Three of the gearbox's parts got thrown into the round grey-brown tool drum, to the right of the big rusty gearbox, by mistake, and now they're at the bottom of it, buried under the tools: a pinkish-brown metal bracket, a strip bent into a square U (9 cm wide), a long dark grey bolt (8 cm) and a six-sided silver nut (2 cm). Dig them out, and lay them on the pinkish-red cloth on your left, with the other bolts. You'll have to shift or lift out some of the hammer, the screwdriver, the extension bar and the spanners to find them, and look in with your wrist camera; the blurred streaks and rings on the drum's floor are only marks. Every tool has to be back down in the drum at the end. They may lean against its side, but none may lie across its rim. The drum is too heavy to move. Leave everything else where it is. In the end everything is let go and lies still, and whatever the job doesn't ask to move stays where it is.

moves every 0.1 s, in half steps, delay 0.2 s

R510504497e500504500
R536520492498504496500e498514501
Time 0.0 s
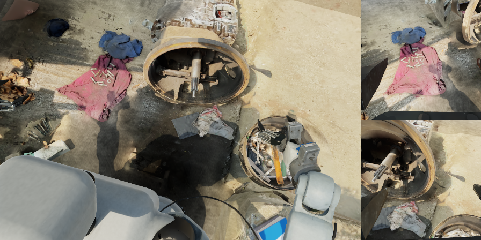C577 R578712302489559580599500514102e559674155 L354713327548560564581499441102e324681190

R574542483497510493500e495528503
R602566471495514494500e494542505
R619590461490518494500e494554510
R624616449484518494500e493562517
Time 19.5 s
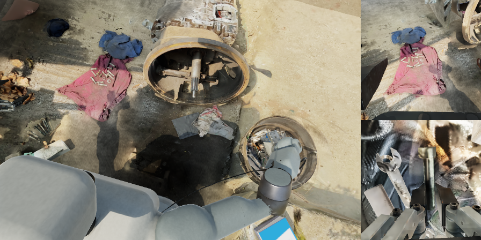C577 R604841280490599499594510533012e570699235 L354713327548560564581499441102e324681190

R507438501
R512412506506504499490
R502406508512506497490
R497402508520514495490e536422390
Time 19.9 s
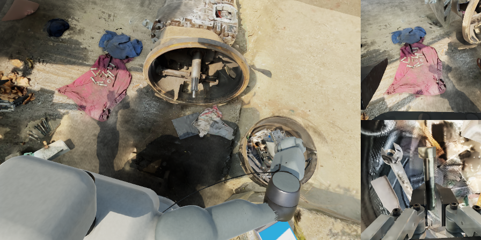C577 R606833279490600499594509532012e574692229 L354713327548560564581499441102e324681190

R493398512529518495490e524426380
R491400509531520494490
R491402504528520493490
R489404505528520493490
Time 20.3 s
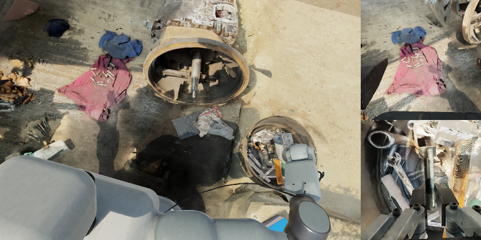C577 R609812279497599516598500521012e580676209 L354713327548560564581499441102e324681190

R495402504529520491490
R495410503525520492490
R492418502523518493490
R490454503514508498490
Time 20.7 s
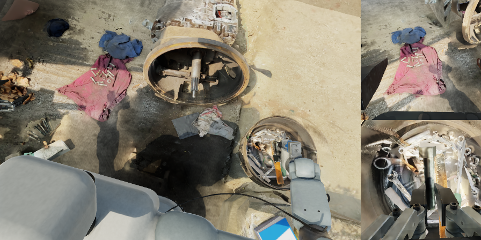C577 R611793280508594535599490503012e579662191 L354713327548560564581499441102e324681190

R491486500
R493500503
hold
hold
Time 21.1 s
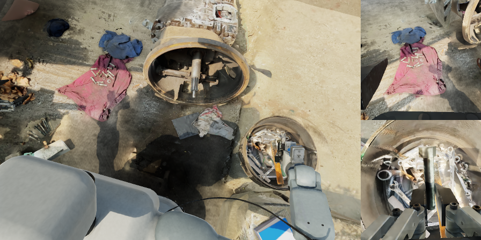C577 R610785280512590542599489497012e578656185 L354713327548560564581499441102e324681190

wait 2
R485502510501496502490e502504504
R451512537503488510490e506514517
R399522572506478522490e511532537
R351526596511468532490e513550551
R310528600513462540490e512568557
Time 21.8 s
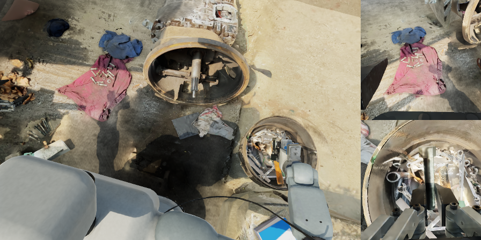C577 R602786285504590543600494503012e578659187 L354713327548560564581499441102e324681190

R276524594513458549490e504588560
R249512578514456558490e495604560
R243496556516458561490e483614552
R250478529515460564490e471620541
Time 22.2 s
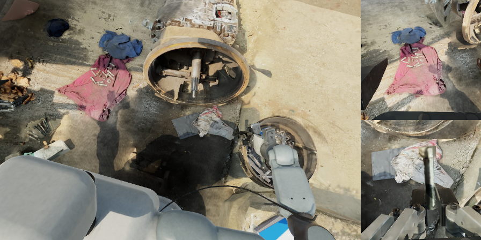C577 R559791304462580546591524532012e580674199 L354713327548560564581499441102e324681190

R270462506515464564490e457622527
R302450490516470561490e448618512
R340444477514478558490e442606499
R377446470513484549490e442592490
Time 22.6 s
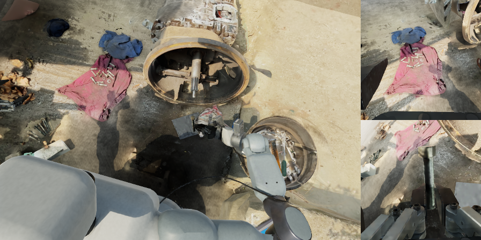C577 R508784308419548535559554560012e573697207 L354713327548560564581499441102e324681190

R413456471510488540490e446574488
R442466477508492530490e457554489
R472480487504496518490e472532493
R494492496503500507490e489512496
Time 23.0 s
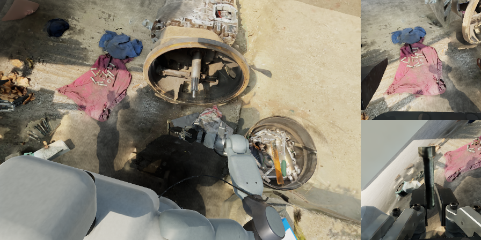C577 R483773302405515527530564571012e563715206 L354713327548560564581499441102e324681190

R503500501
hold
hold
hold
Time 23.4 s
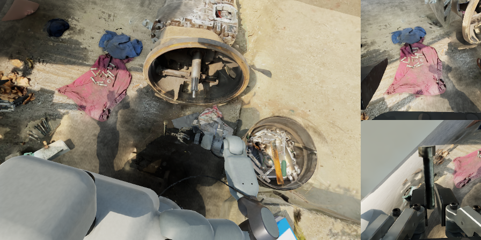C577 R481772301404509526526564573012e560718205 L354713327548560564581499441102e324681190

hold
L500502500e500502500
L503508501500500496500e503508501
L505518502499500489500e504518503
L508528503498500481500e506528504
L511536504498500477500e510538506
L516544506498500472500e512546507
